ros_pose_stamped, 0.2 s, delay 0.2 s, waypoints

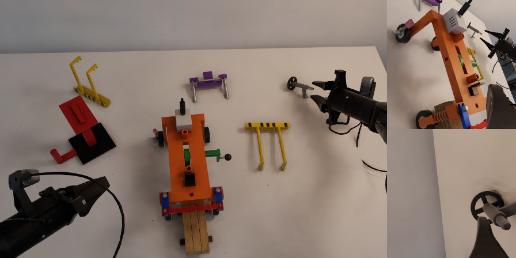R 610 -332 57, 77 37 -51, -56 3 -83, 32. L 273 189 229, 67 -67 -33, -25 -62 75, 22. Camera 15 26 813, 54 -2 -84, -3 -100 0
right_pose: {position: {x: 0.6104, y: -0.3316, z: 0.0571}, orientation: {x: -0.667, y: 0.557, z: -0.204, w: 0.451}}
right_gripper: {position: 0.0323}
left_pose: {position: {x: 0.2732, y: 0.1890, z: 0.2288}, orientation: {x: 0.815, y: 0.051, z: 0.381, w: 0.434}}
left_gripper: {position: 0.0224}

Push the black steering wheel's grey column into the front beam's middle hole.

right_pose: {position: {x: 0.6234, y: -0.3211, z: 0.0490}, orientation: {x: -0.671, y: 0.555, z: -0.197, w: 0.450}}
right_gripper: {position: 0.0328}
left_pose: {position: {x: 0.2731, y: 0.1895, z: 0.2282}, orientation: {x: 0.815, y: 0.052, z: 0.379, w: 0.435}}
